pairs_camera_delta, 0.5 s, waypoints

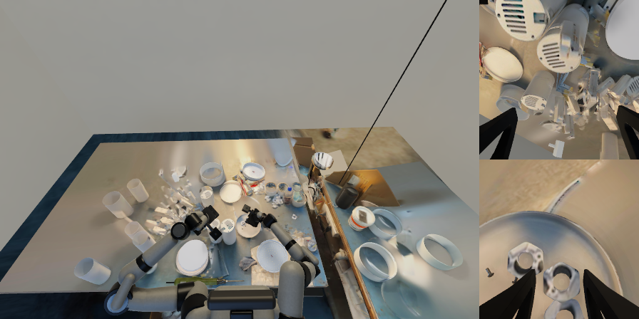R 55 395 1285, -54 36 76, 44 -65 62, 41. L -167 310 976, 1 39 92, -71 65 -27, 89. Camera 1234, -2 -69 -72

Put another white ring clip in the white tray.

R: position x=+149 y=-31 z=-19 rotation rx=-2.4 ry=+20.9 rz=+17.9 grip=+1
